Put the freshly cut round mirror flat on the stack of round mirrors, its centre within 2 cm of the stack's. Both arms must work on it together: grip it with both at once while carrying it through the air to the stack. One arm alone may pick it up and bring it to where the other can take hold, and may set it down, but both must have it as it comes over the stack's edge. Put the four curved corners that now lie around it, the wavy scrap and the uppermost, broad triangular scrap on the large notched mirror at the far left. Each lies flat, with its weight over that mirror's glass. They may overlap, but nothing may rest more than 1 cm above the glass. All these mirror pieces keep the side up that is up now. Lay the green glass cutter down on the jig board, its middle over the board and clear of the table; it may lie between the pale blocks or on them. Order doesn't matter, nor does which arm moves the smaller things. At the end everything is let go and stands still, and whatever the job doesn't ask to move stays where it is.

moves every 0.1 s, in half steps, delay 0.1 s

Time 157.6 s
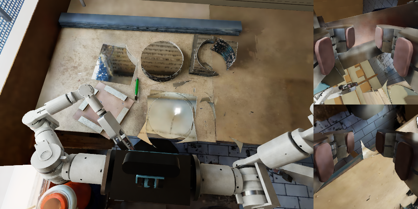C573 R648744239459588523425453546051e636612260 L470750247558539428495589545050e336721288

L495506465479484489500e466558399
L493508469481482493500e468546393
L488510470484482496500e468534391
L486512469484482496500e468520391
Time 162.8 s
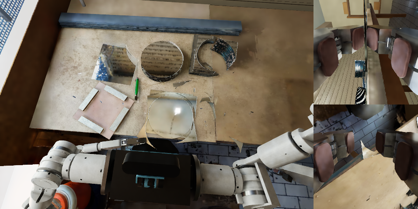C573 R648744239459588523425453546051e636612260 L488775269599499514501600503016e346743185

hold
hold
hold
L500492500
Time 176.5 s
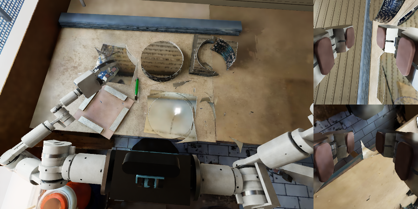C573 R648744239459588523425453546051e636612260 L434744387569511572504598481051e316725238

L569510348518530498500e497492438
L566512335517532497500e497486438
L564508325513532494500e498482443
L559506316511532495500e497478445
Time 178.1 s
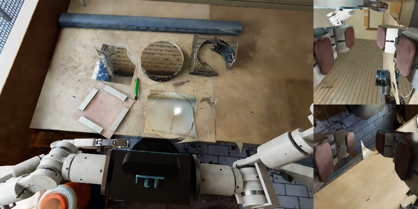C573 R648744239459588523425453546051e636612260 L463734260598481501519598499051e314707205

hold
hold
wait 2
L516554514501492506500e514528484
L552668536503474520500e547580450
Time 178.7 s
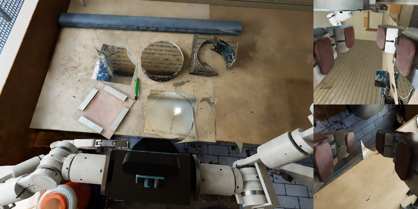C573 R648744239459588523425453546051e636612260 L464736260598482501518598499051e316709203

L583736536503468528500e577612430
L575680515500478523500e570590446
L536568506500490507500e533538477
L508508502
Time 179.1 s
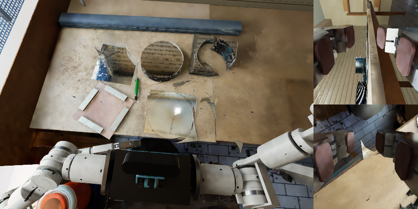C573 R648744239459588523425453546051e636612260 L478774265598499518501600502051e327725193

hold
hold
hold
R500498500e499496494
R500496500503504501500e498488478
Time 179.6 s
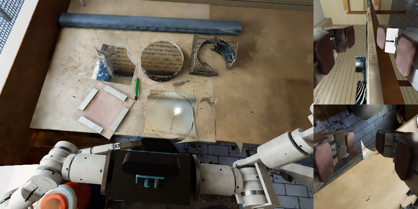C573 R648744239458588523425453546051e636612259 L478775265598499519501600503051e328726193

R501492497505506501500e500480458
R501486495507508500500e495470438
R500484493510510501500e492466418
R499486491511512503500e494466398
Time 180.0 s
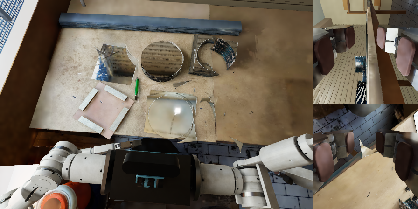C573 R648742238459587528428450548051e635608248 L478775265598499519501600503051e328726193

R501488490512512504500e494470382
R503492489514512503500e492478369
R503498489516514504500e491488358
R502504492518516506500e492502348
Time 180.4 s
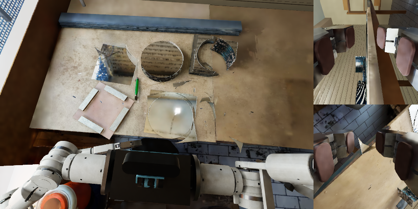C573 R648740234460583540434444550051e634603223 L478775265598499519501600503051e328726193

R503512493518516506500e490516346
R503518498518514506500e490532346
R504524502519514507500e491546351
R504528507519512507500e493560359
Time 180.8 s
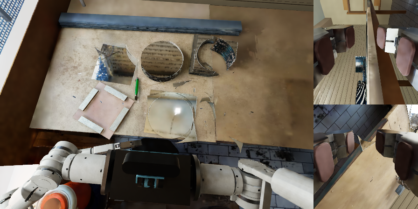C573 R649744232462575553444435551051e632607192 L478775265598499519501600503051e328726193

R505532511518512506500e492568371
R506532517516512507500e491574386
R504532521516510507500e495578400
R506530525515508505500e496576416
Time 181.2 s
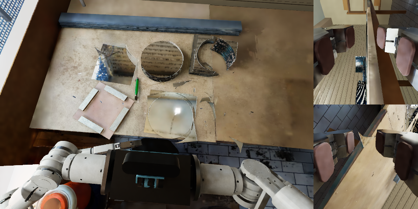C573 R650751234463566565452426548051e630621166 L478775265598499519501600503051e328726193

R506526525512508504500e496570432
R505520523509506504500e496560448
R503514517508504505500e499546463
R502508511e502528480
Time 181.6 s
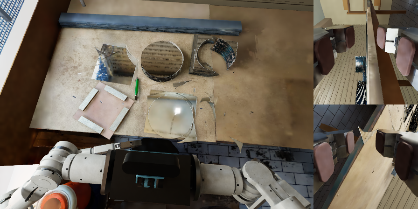C573 R651756238464560572457421544051e629634153 L478775265598499519501600503051e328726193

R502504503e500510493
hold
hold
hold
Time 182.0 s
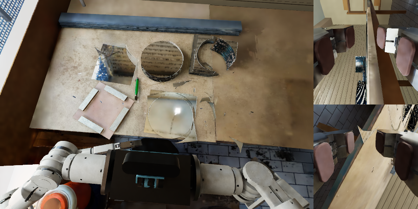C573 R651757239464559573458420543051e629638150 L478775265598499519501600503051e328726193

hold
R503500501e496506493
R505500501504504500500e487524480
R510502501512508500500e477546462
R513506499516512504500e471574449
R514510503519516507500e463598440
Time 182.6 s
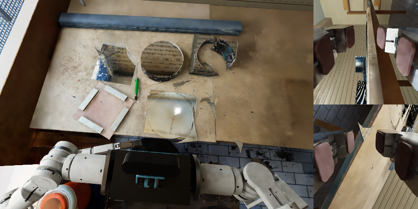C573 R653758239467554577460418541051e626645145 L478775265598499519501600503051e328726193

R510518508521518508500e455618441
R502524515525518510500e452636448
R495532522528518516500e452652459
R488538533529518520500e451662474
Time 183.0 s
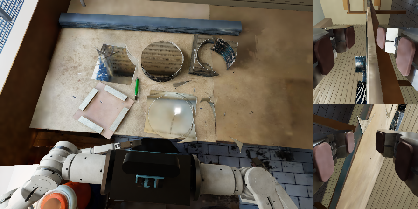C573 R654762241474538589472409531051e617670134 L478775265598499519501600503051e328726193

R478540544528516523500e450662491
R470540554528512523500e455656507
R466536559528508523500e460644520
R464530560524506520500e464626529
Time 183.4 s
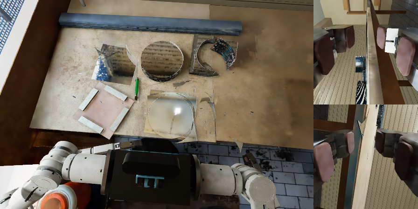C573 R648771250479516597490401514051e607702132 L478775265598499519501600503051e328726193

R467524558519504519500e468600531
R473514547514502515500e477574528
R484506528510500508500e487544517
R495504510e495518508
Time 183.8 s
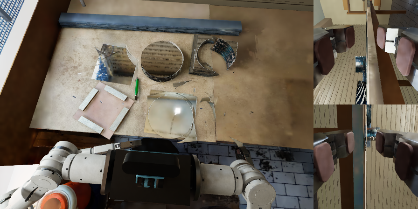C573 R642775260480501598502400501051e602722138 L478775265598499519501600503051e328726193

hold
hold
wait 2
R498500501500500500485
R500500500500500500485
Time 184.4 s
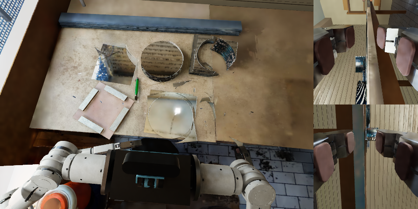C573 R641776261480500598503400500044e601724139 L478775265598499519501600503051e328726193

R500498500500500500489
R500498500500500500489
hold
hold
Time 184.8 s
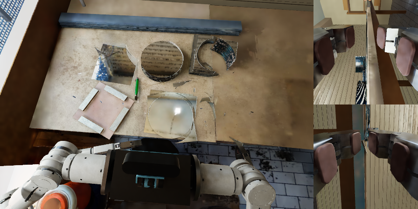C573 R641776261480499598503400500024e601724139 L478775265598499519501600503051e328726193

R500498500500500500494
R500498500500500500494
hold
hold
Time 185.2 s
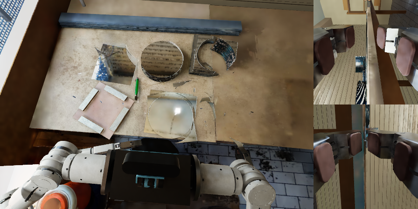C573 R641776261480499598503400500017e601724139 L478775265598499519501600503051e328726193

R500498500
hold
R500490500
R500484500
R499474498
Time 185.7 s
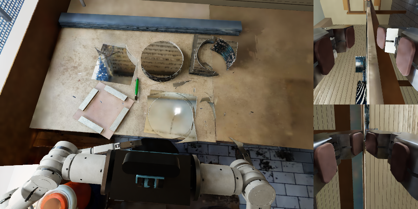C573 R640774261479499598503400500017e601723138 L478775265598499519501600503051e328726193

R500466500
R500464500
R499464498
R499480498
